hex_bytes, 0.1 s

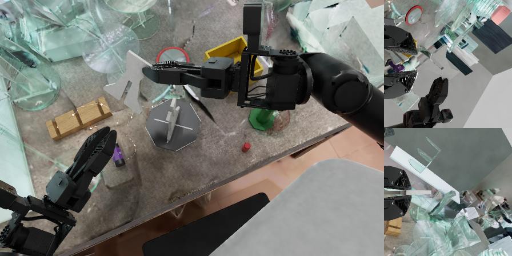R -84 525 286, -94 23 23, 33 67 67, 8. L -173 596 177, 53 -8 84, 60 -66 -45, 27. Camera 836, 0 95 30, 100 0 0

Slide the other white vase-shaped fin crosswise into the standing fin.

7E88027D47E47D4785FFF7B98157ED7A370495CB5E
